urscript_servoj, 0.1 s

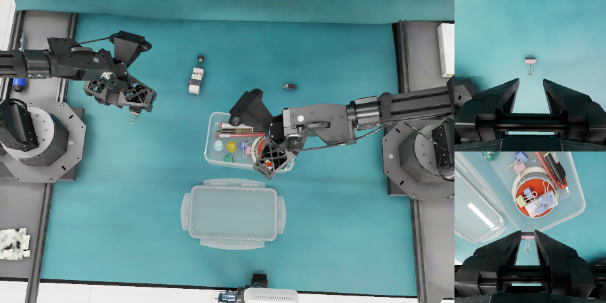R joints 3 7 18 0 67 39, -25 -106 118, 0 -2 -100, 82 -58 1, 17. L joints 23 -13 49 0 54 -54, 89 255 72, 0 2 -100, -23 -97 -2, 35. Camera -237 -1 969, 24 1 -97, 4 -100 0
servoj([0.0565, 0.1141, 0.3128, 0.0006, 1.1623, 0.6827]) # right
rq_move(185) # right
servoj([0.4029, -0.2188, 0.8632, -0.0003, 0.9434, -0.9375]) # left
rq_move(115) # left

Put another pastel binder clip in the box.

servoj([0.0390, 0.1306, 0.3098, -0.0004, 1.1396, 0.6640]) # right
rq_move(255) # right
rq_move(110) # left
